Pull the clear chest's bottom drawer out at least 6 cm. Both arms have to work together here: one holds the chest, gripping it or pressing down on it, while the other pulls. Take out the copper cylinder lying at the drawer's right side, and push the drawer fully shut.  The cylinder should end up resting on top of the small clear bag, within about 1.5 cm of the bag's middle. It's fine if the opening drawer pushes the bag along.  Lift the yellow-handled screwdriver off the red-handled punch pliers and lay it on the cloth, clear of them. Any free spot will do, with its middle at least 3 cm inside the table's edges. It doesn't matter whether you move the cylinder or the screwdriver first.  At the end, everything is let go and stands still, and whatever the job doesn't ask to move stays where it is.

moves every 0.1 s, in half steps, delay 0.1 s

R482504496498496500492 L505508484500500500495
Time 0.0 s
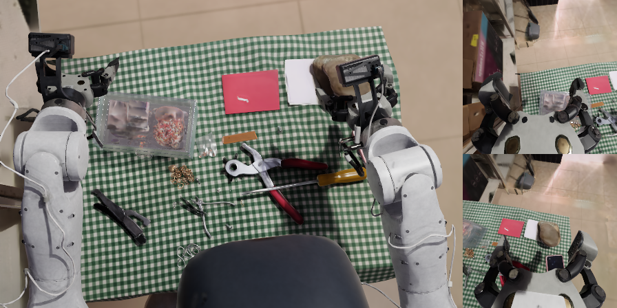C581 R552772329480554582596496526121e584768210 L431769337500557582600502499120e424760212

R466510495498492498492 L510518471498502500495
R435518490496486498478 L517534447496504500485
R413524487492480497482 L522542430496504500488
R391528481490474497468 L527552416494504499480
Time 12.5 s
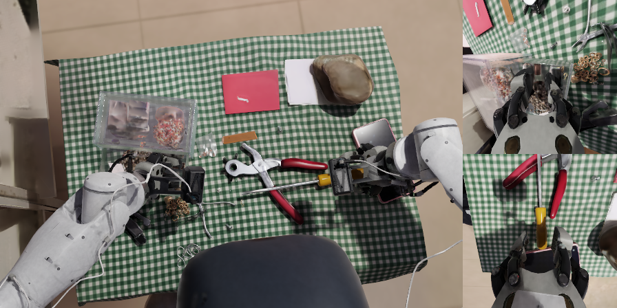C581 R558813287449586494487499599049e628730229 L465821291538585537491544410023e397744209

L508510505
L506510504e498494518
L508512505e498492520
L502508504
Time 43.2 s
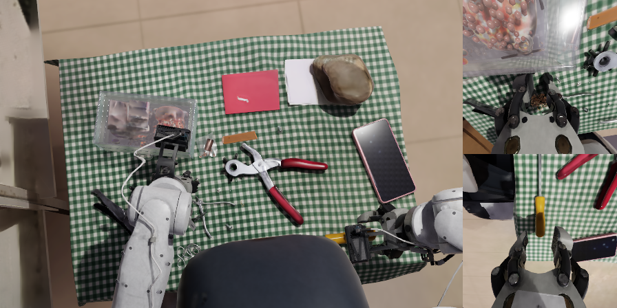C581 R567808257456590495486499599049e638698223 L472822286504593537599502485025e447764188

L496488451502492500521
L496500451500494498512
L497498466500494498500
L496498472500494500516
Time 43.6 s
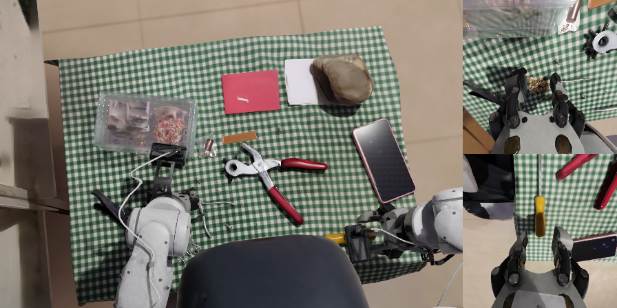C581 R567808257456590495486499599049e638698223 L471820278502593537599502489045e447763180

L496496478502496500515
L498498480502498500509
L497498484
L499498486500498500500
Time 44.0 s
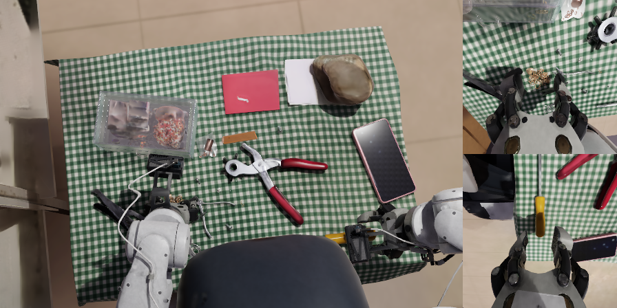C581 R567808257456590495486499599049e638698223 L470820274501593537600502492059e447762175

L499496488e513494483
L499496488500496500500e514494481
L499498490
L498498496
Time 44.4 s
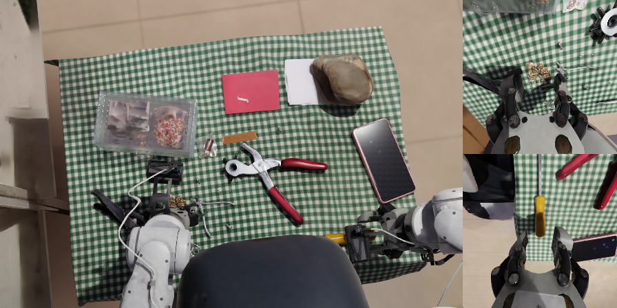C581 R567808257456590495486499599049e638698223 L470820270500593537600502494059e449761172

hold
L498496502
hold
hold
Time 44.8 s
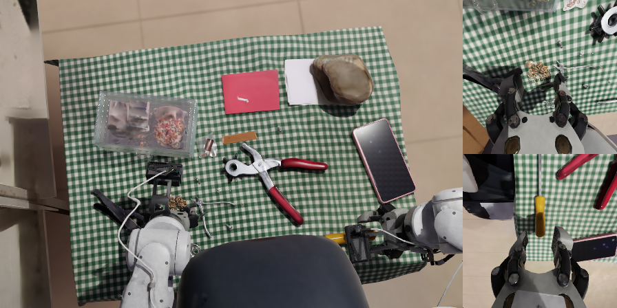C581 R567808257456590495486499599049e638698223 L470820270501593537600502494059e449761172

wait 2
L500508502
L500514502
L500516500
L500514502
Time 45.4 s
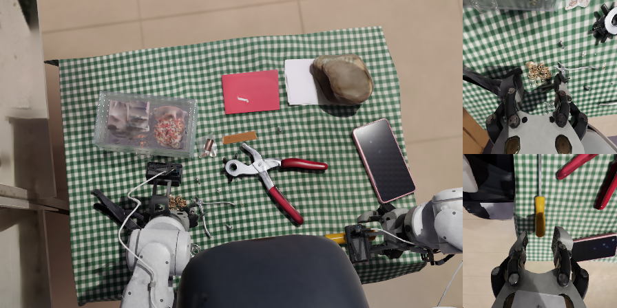C581 R567808257456590495486499599049e638698223 L470822270500593537600502494059e448761172

L500508502
L502510502
L502512502
L502510500
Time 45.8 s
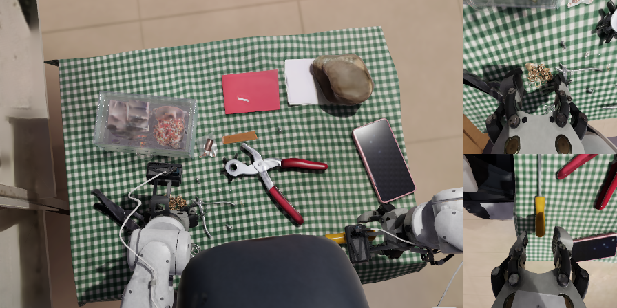C581 R567808257456590495486499599049e638698223 L470824271500593537600502494059e448761172

L502502502500500498488
L502500502500500498488
L500500502500500500492
hold
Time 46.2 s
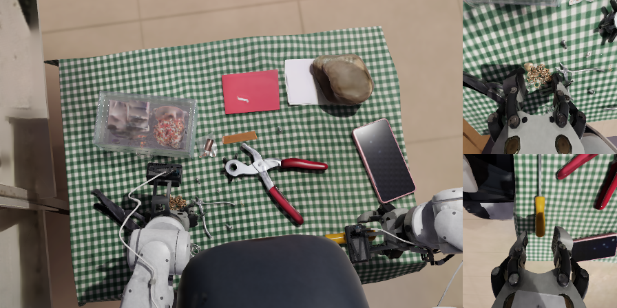C581 R567808257456590495486499599049e638698223 L470825271501593537600502495051e448761173

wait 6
L499500512
L496500524
L493498532
L493498532
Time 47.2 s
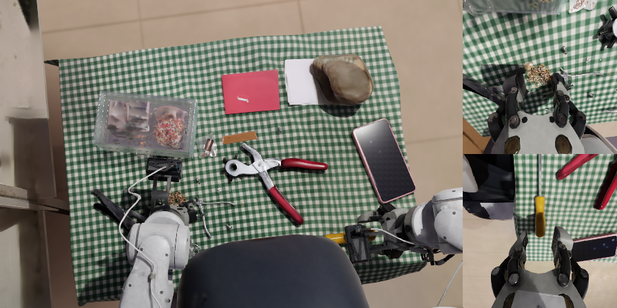C581 R567808257456590495486499599049e638698223 L469825274500593537600502494051e449762176

L497498534
L501500534502496500500
L503500532
L506500527500496500500
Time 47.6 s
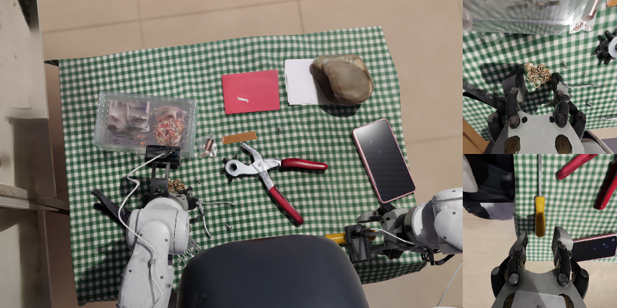C581 R567808257456590495486499599049e638698223 L469825280500593537600502495051e449763181

L504498522
L503498514
L501500510500496500500
L501502512
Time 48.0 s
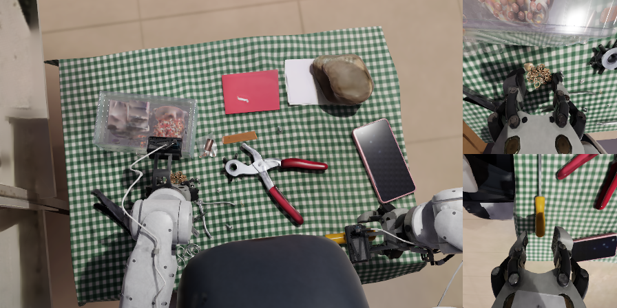C581 R567808257456590495486499599049e638698223 L470825284499593537600502497051e451764185

L503500514
L503500516500498498500
L503500514500496498500
L501500508500496500507
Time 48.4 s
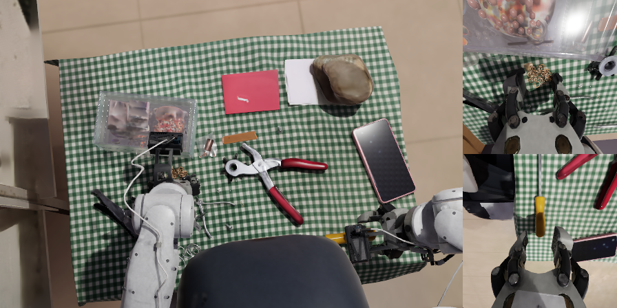C581 R567808257456590495486499599049e638698223 L471825287499593537600502499051e452764187

L500500502500498500507
L500500500500500500505
hold
hold
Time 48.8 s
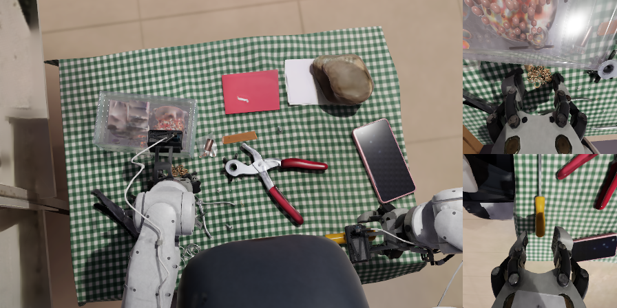C581 R567808257456590495486499599049e638698223 L471825287498593537600502500056e452764187

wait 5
L499482492
L498464482
L487474459496490500483
L479492438492484499483
L484502450494488499489
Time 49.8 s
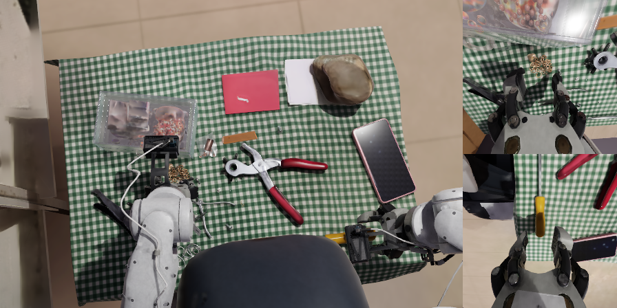C581 R567808257456590495486499599049e638698223 L469820280497594534600501505042e453763183

L480504450494488499482
L475504438492484499484
L480504450494488501490e517486459
L489512467496492502492e518490473
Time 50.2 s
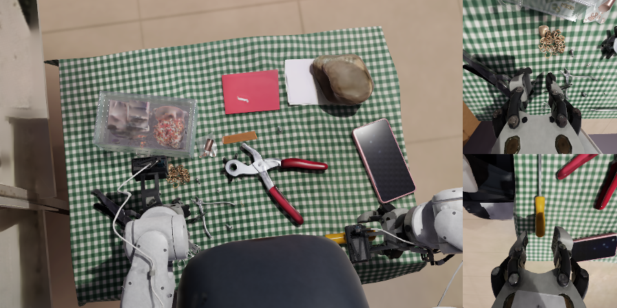C581 R567808257456590495486499599050e638698223 L466820271495595531599501513026e453762176

L492520473496492500493
L492524481
L497524494
L498514498500500500488
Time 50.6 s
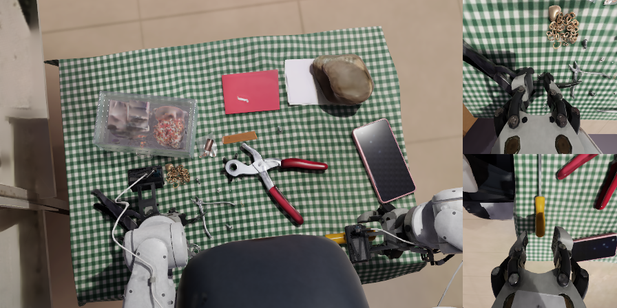C581 R567808257456590495486499599050e638698223 L465825267493596529599502516019e455760172

L498506498500500500488
L498502498500500500494
hold
hold
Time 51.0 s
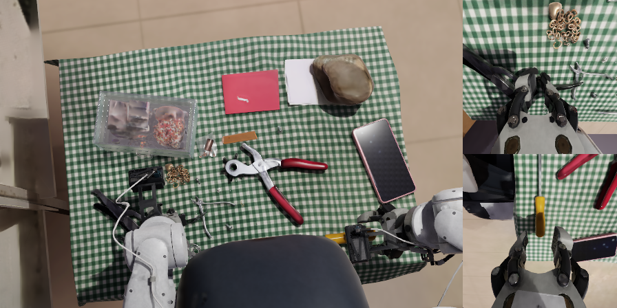C581 R567808257456590495486499599050e638698223 L465825267494596529599502516005e455760172

hold
L501502506
L505502512
L509500517
L511500517
L513500517
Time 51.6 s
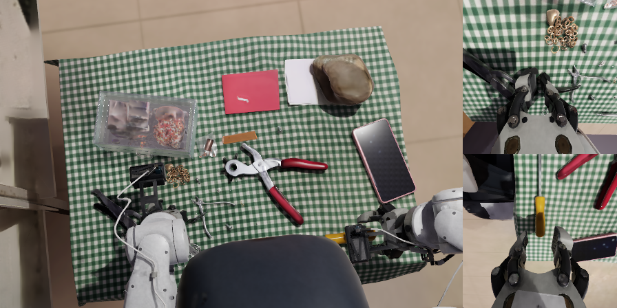C581 R567808257456590495486499599050e638698223 L466825270494596529599502516005e456761174

L513500517
L509500511500500500510
L504500504500500500510
L502500500500498500507
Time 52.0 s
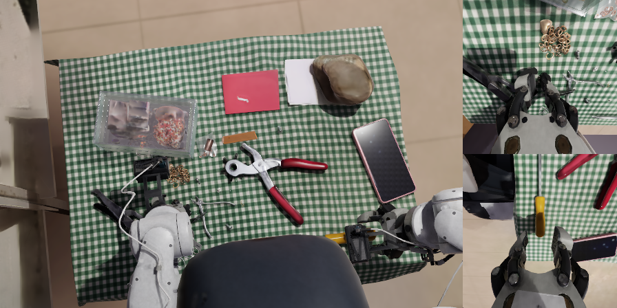C581 R567808257456590495486499599050e638698223 L467825272493596529599502516010e457761177

hold
hold
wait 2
L502492498
L502484498
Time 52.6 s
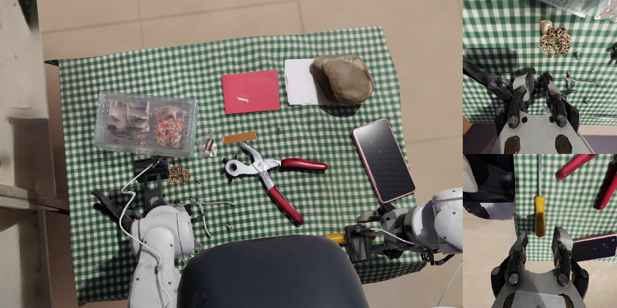C581 R567808257456590495486499599050e638698223 L467825272493596528599502517014e457761176

L506474497
L511470493
L508482495
L504492500
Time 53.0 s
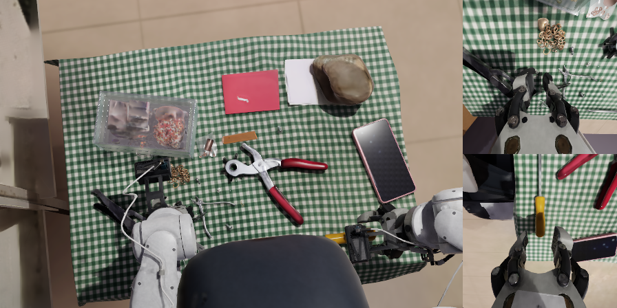C581 R567808257456590495486499599050e638698223 L469821270493596529599502517014e457761175

hold
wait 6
L512498481502514500496
L523498462504528500500
L531500444504534500493
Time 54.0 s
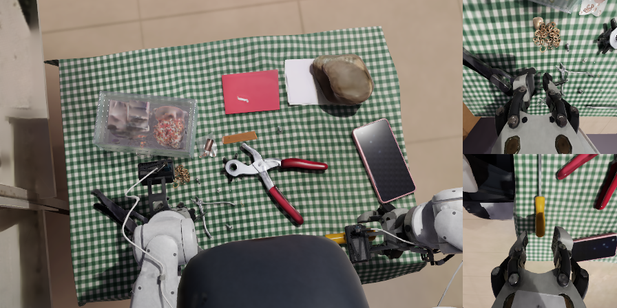C581 R567808257456590495486499599050e638698223 L471820267496595531600502507011e455760172

L531498440506536501495
L526514452504526498493
L517528465500516500500e490486471
L505528488498508500500e503496492
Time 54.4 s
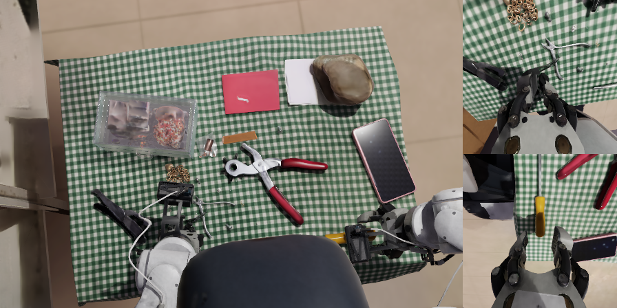C581 R567808257456590495486499599050e638698223 L476822258502594535599502489000e450757164

L500524502
L493512515
L490504521
L490500523
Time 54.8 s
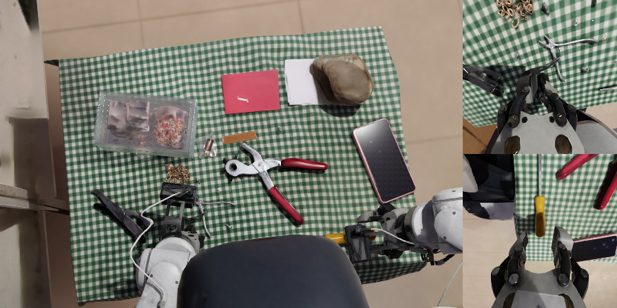C581 R567808257456590495486499599050e638698223 L475824260503594534599501487000e450757164

L490500523
L494502520
L496502518
L501502514
